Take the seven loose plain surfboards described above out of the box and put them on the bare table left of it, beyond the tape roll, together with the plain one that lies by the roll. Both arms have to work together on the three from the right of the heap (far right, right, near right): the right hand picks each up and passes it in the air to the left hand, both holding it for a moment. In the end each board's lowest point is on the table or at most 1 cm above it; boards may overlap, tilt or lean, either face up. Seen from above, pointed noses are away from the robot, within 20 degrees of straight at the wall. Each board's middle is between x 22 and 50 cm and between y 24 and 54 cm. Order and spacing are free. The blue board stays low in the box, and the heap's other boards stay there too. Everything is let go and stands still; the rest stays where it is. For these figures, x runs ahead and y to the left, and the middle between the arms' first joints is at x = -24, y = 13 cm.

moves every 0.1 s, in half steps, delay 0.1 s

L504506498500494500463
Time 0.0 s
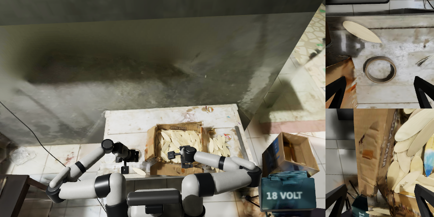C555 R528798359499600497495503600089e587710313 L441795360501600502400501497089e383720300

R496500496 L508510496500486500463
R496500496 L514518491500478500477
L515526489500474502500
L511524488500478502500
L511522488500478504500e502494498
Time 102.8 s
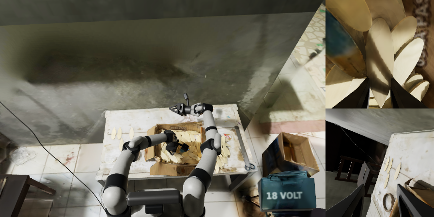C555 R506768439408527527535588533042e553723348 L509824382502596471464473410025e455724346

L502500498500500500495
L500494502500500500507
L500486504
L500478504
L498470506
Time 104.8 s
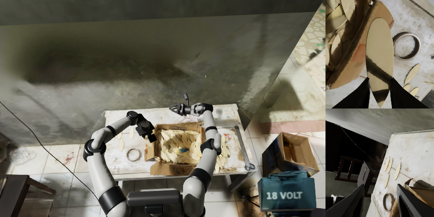C555 R506768439408527527535588533042e553723348 L464781394496599488414490450025e423692333

L483486511
L500496504
L502496504
L502496504
L502496504
L502496502
hold
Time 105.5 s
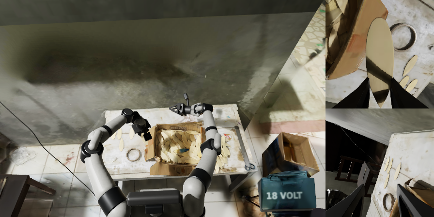C555 R506768439408527527535588533042e553723348 L460778395496599490413492452025e421691332

hold
L500502504e500502500
L497504512504502498500e500506502
L497508522508506498500e498510506
L497516530512508497500e498516508
L494520538514510497500e497522512
L492526544516512497500e497528514
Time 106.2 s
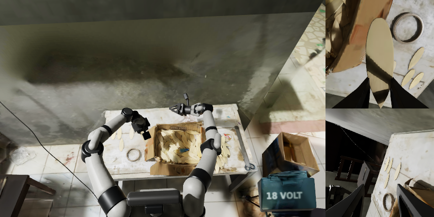C555 R506768439408527527535588533042e553723348 L459779401496600498410496456025e421693333

L490530548516512497500e497534516
L486536545516514497500e497538516
L484540545516516497500e497540516
L480546541514516497500e497544516
L474550537512516497500e497548516
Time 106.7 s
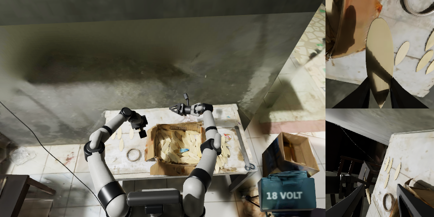C555 R506768439408527527535588533042e553723348 L455786414499599515405504468025e420701336

L469558529508516498500e497550514
L465562520506516500500e499550512
L463568510504514500500e500550510
L460572500500514500500e498550508
L456574492496512500500e500552506
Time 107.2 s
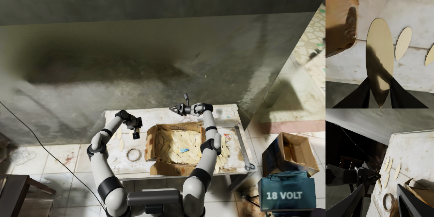C555 R506768439408527527535588533042e553723348 L445800421501597522402505483025e419713339

L455576484494510502500e500550504
L457574476492510502500e500546502
L461572468490508502500e500544502
L462566464488506501500e502540500
L468560464488506501500e502536500
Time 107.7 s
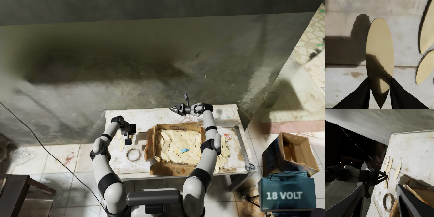C555 R506768439408527527535588533042e553723348 L433817416500599517400501491025e419724340

L471552467490504500500e502530498
L479542469490504500500e500524498
L485530475492502500500e500518498
L495518486e500510498
L500510492e500504500
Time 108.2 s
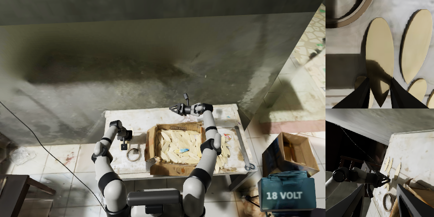C555 R506768439408527527535588533042e553723348 L426827410499600509400500494025e419730340

L500508496
L498506496
L500504496
L500504496
L500504496
L500504498
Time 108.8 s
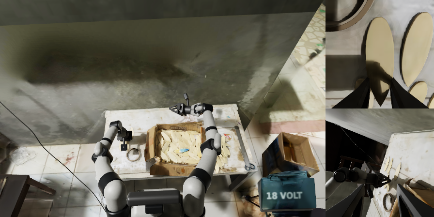C555 R506768439408527527535588533042e553723348 L426827410500600509400500494025e420731340

hold
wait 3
L500500500500500500519
L500500500500500500519
L500500500500500500512
hold
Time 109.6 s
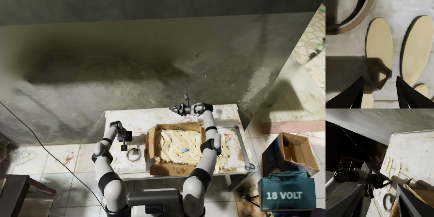C555 R506768439408527527535588533042e553723348 L426828409500600509400500494043e419731340

hold
hold
L500470500
L500444500
L500414494
L505398484
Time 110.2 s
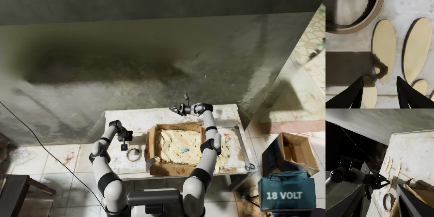C555 R506768439408527527535588533042e553723348 L428822408501600508400501495043e416727338

L505398474
L503398476
L503412478
L503424482
L496458490
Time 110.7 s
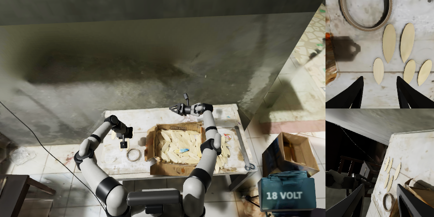C555 R506768439408527527535588533042e553723348 L432799401501600508400501495043e407711331

L494486496
L494500498
L496502498
L498502498
hold
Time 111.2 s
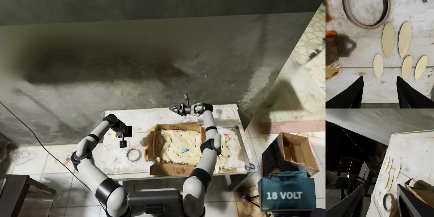C555 R506768439408527527535588533042e553723348 L432795401500600509400501495043e406707329

hold
hold
R502504498502498496500e502498498
R508516492509492482500e508496494
R519534481516482465500e518490491
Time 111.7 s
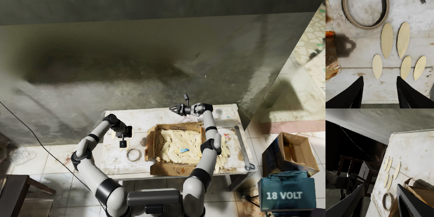C555 R507769438408530526537586534042e554723347 L432795401499600509400500494043e406707329

R533546471522474449500e529484485
R546558460527466439500e537478478
R558570447527456433500e541476474
R571580429525448431500e545474468
R576582409521440435500e548470462
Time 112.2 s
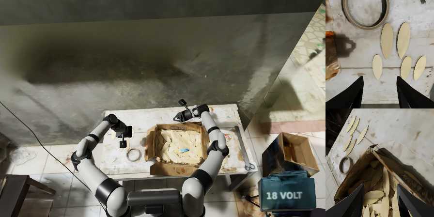C555 R516786427428569509557551565042e562719342 L432795401499600509400500494043e406707329

R579584391515436441500e548468456
R580580377510434450500e548468452
R574572363502436460500e546470450
R566562359495440468500e540472452
R556550366493448476500e534474456
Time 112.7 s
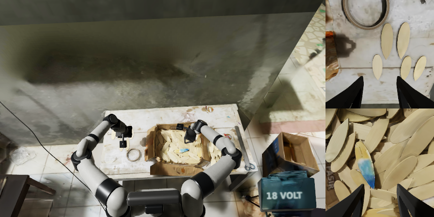C555 R534808395470594485525523594042e573712332 L432795401499600509400500494043e406707329

R542536380493456486500e526476461
R528522407492468492500e519482469
R516508449496482496500e511488480
R505498484500492498500e504494492
hold
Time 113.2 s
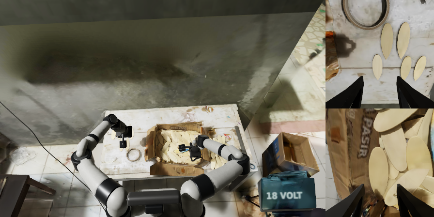C555 R542816371486595473499527596042e578708324 L432795401499600509400500494043e406707329

hold
hold
hold
R500506498
R498512496
R496514496
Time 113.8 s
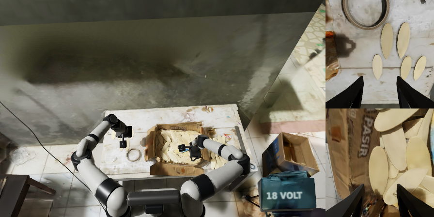C555 R542816371487595473498527596042e578708324 L432795401499600509400500494043e406707329

R496516494
R496514496
R496514496
R496514496
R496514496
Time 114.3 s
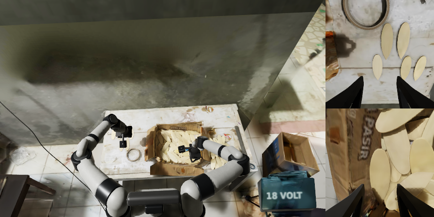C555 R542818369486595473498527596042e578709324 L432795401499600509400500494043e406707329

R496514496
R498514498500498498500
R498514498
R498514498
R498514496
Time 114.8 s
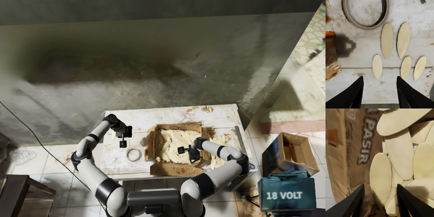C555 R541821369487595473497527596042e578711325 L432795401499600509400500494043e406707329

R500514496
R498514496
R498512498
R500508500
R502506502
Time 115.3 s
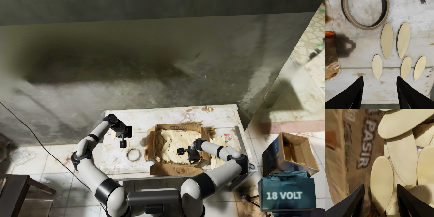C555 R540822368487595473497527596042e578712325 L432795401499600509400500494043e406707329

R502504502
R500504500
R498504500
hold
hold
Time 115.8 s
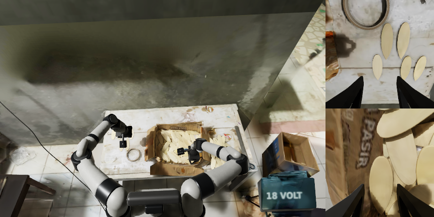C555 R540823368487595473497527596042e578712325 L432795401499600509400500494043e406707329

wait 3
R500504500
R500506498
R498506498
R498506498
R498508500
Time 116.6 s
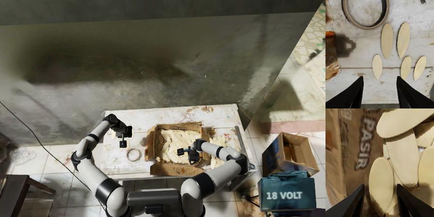C555 R540824368487595473497527596042e577713326 L432795401499600509400500494043e406707329

R498508498
R500500500
R500500500
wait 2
R500502500500500500495
R500502498500500500495
R500502498500500500494
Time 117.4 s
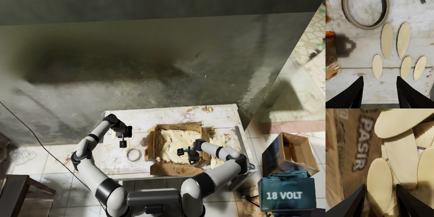C555 R540825368488596474497526596039e577713326 L432795401499600509400500494043e406707329

R500502498500500500494
R500502498500500500494
R500500500500500500494
R500500500500500500494
R500500500500500500494
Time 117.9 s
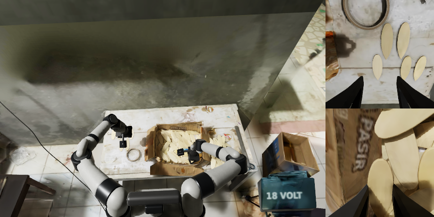C555 R540825368488596474497526596029e577713326 L432795401499600509400500494043e406707329

R500500500500500500495
R500500500500500500495
R500492500500500500507
R500486500
R500476500
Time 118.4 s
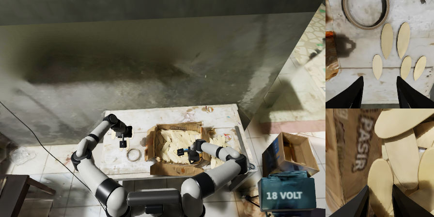C555 R540825368488596474497526596029e577713326 L432795401499600509400500494043e406707329

R500468502
R500446502
R500430500
R502408504
R504394504
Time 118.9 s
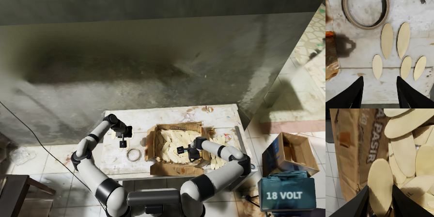C555 R540814367488596473497526596029e578706322 L432795401499600509400500494043e406707329

R504402504
R504418504
R502456500
R498482500
R498494498
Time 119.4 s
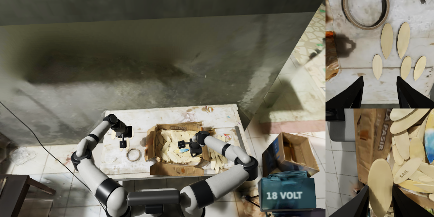C555 R541796368488596475497525597029e580696316 L432795401499600509400500494043e406707329

R496496498
R496496496
R498496498
hold
hold
hold
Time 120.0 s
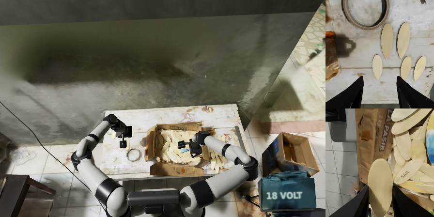C555 R540796368488596474497526597029e580696316 L432795401499600509400500494043e406707329

R496500508504498502500e500502502
R483500529514492507500e500506506
R461500560528482511500e499514512
R440496589543474518500e499522518
R415486602553468526500e499528522
R395472607558466535500e499534524
R379452605562464541500e499540526
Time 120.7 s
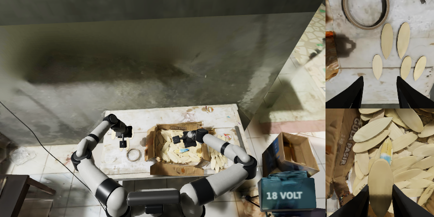C555 R526792387474597503477491597029e580700319 L432795401499600509400500494043e406707329

R372434592566462545500e499544526
R370416574566462551500e499546524
R376402550562464555500e499550524
R391392527557466557500e499550520
R410392502551466556500e499550516
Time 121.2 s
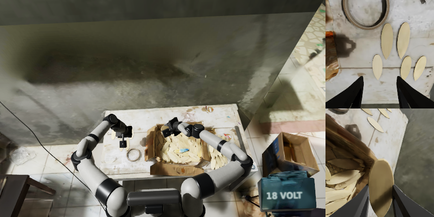C555 R495769407430562537469428561029e580710324 L432795401499600509400500494043e406707329

R431396483544468554500e497548514
R453408474536472550500e497546512
R471422469530474545500e498540508
R483440469522478537500e498534508
R493460476515484527500e498526504
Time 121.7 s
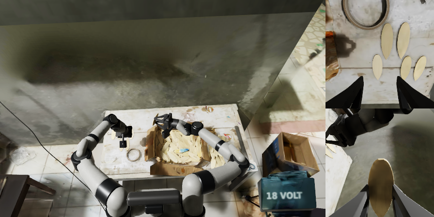C555 R482744403405512528496403526029e580720327 L432795401499600509400500494043e406707329

R497476486509492516500e498516502
R498492494504496506500e498508502
R496498498
R496498498
hold
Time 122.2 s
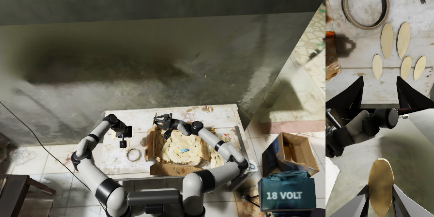C555 R481739400403501523504402520029e580723327 L432795401499600509400500494043e406707329

hold
hold
hold
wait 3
L520500497498500490500e498506500
L576494491496496460500e492520500
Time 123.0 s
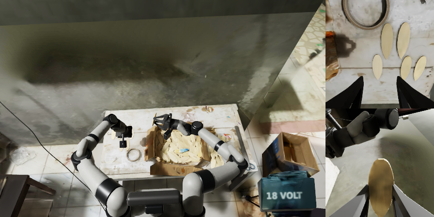C555 R481739400403501523503402520029e580723327 L432795401500600509400500494043e406708329

L647472489492492422500e484540499
L683432492489488393500e480556497
L674384498490484375500e476566491
L632344510492480371500e473570485
L571322521494478378500e475568481
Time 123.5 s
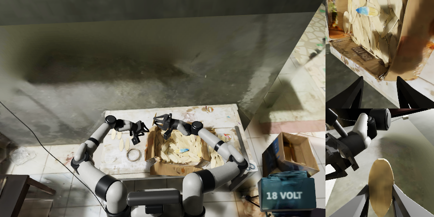C555 R481739400403501523503402520029e580723327 L471776401574567507434574484043e402719328

L515330527497480392500e479562479
L481364521500482416500e483548481
L475420513498488448500e489530485
L486470503499496480500e494512494
L494492502
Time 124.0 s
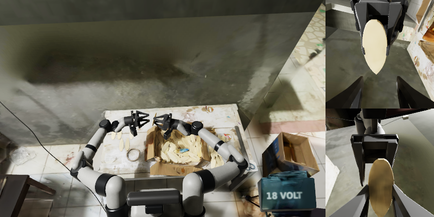C555 R481739400403501523503402520029e580723327 L474743406598502520503597478043e398730324

L496494502
L496494502
L496494502
L498494502
L498496502
hold
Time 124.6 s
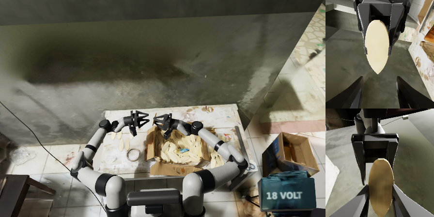C555 R481739400403501523503402520029e580723327 L474742406598501519504597478043e398731324

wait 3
L508498502
L516498503
L522500503
L524502503
L524500501
L522502501
L520504499
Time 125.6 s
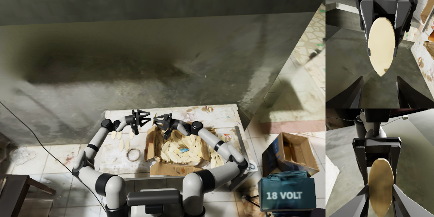C555 R481739400403501523503402520029e580723327 L477741407598499520506597478043e399732325

L520506499
L518506497
L520506497
L518506497
L518506499
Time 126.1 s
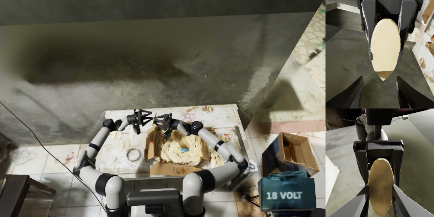C555 R481739400403501523503402520029e580723327 L479740408598498521506597478043e400732326

L518506499
L520508499
L518510499500502502500
L518510497
L516510499
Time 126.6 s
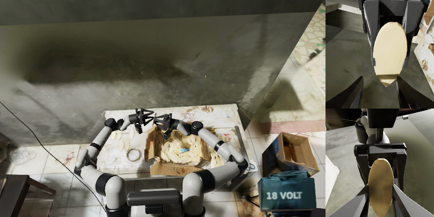C555 R481740400403501523503402520029e580723327 L482739409598497520508597478043e401732327

L518508499
L518508499
L516508497
L514508495
R496498498 L514506495
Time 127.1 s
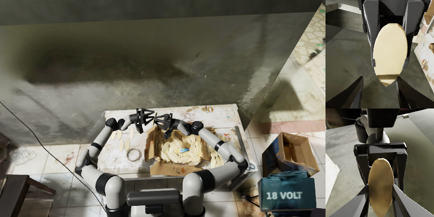C555 R482740401403501524503402520029e580723327 L483739409598497521508597478043e401733328

R496498498 L514506495
R496498498 L514508495
R496498496 L512508493
R496498496 L512506493
R496498496 L512506493
R496498496 L512506493500504504495
R496498496 L512506493500504504495
R494498496 L510508492500504502494
